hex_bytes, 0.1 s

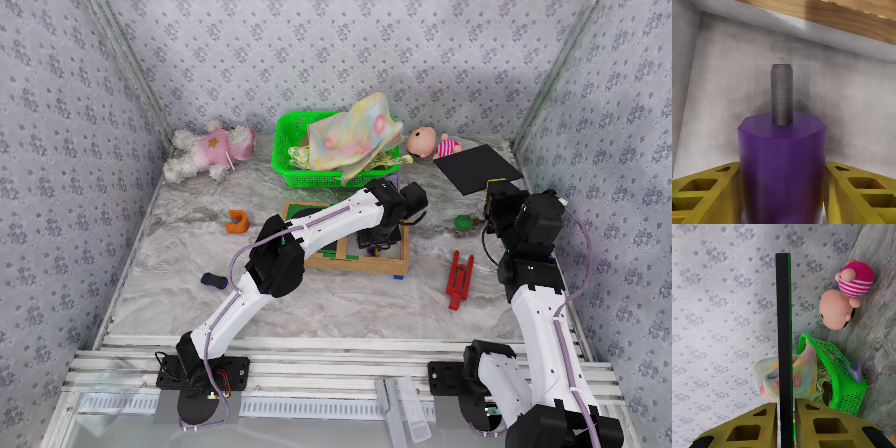R 326 592 496, 0 20 98, 14 97 -20, 6. L 90 807 490, -6 96 26, 99 2 16, 38. Camera 869, -1 83 56, 100 1 0

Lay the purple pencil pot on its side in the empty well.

800800800800800800FFF8038047F87FC80D7FAFFF
